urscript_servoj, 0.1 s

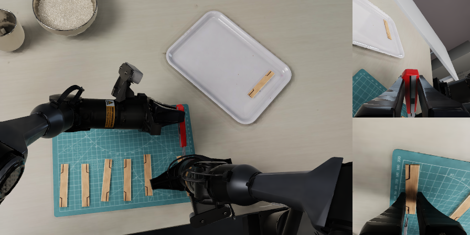R joints 66 91 -24 -25 22 -105, 151 -136 17, 23 2 -97, -10 100 -1, 13. L joints -43 121 -62 67 -63 -83, 260 -125 88, -7 -97 -24, -63 -14 76, 16. Camera -2 -1 850, 31 -15 -94, -16 -98 10
servoj([1.1440, 1.5822, -0.4206, -0.4312, 0.3889, -1.8335]) # right
rq_move(220) # right
servoj([-0.7522, 2.1121, -1.0869, 1.1652, -1.0977, -1.4551]) # left
rq_move(212) # left

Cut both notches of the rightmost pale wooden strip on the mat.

servoj([1.1420, 1.5836, -0.4194, -0.4255, 0.3946, -1.8405]) # right
rq_move(255) # right
servoj([-0.7491, 2.1206, -1.0805, 1.1648, -1.1071, -1.4404]) # left
rq_move(255) # left
